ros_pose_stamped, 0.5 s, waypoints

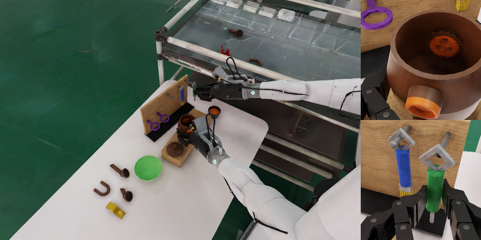R 586 -135 145, 88 25 -41, 27 -96 -1, 16. L 516 12 91, 85 -35 -39, -38 -93 -1, 86. Camera 135 486 928, 40 -46 -79, -75 -66 0
right_pose: {position: {x: 0.5864, y: -0.1348, z: 0.1451}, orientation: {x: -0.831, y: -0.114, z: -0.538, w: 0.079}}
right_gripper: {position: 0.0156}
left_pose: {position: {x: 0.5163, y: 0.0116, z: 0.0912}, orientation: {x: 0.818, y: -0.163, z: 0.542, w: 0.104}}
left_gripper: {position: 0.0860}

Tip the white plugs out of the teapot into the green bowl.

right_pose: {position: {x: 0.5681, y: -0.1222, z: 0.1551}, orientation: {x: -0.850, y: -0.038, z: -0.492, w: 0.183}}
right_gripper: {position: 0.0103}
left_pose: {position: {x: 0.5139, y: 0.0169, z: 0.1406}, orientation: {x: 0.778, y: -0.179, z: 0.591, w: 0.113}}
left_gripper: {position: 0.0808}
